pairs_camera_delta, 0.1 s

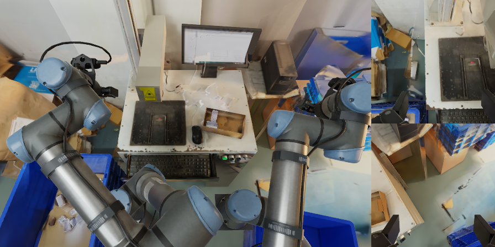R 486 -31 764, 24 10 97, 84 48 -26, 88. L -325 -110 790, -2 3 100, 100 1 2, 88. Camera 1048, 2 -51 -86

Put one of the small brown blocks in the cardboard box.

R: position x=+16 y=+12 z=-7 rotation rx=-0.1 ry=+1.6 rz=+2.7
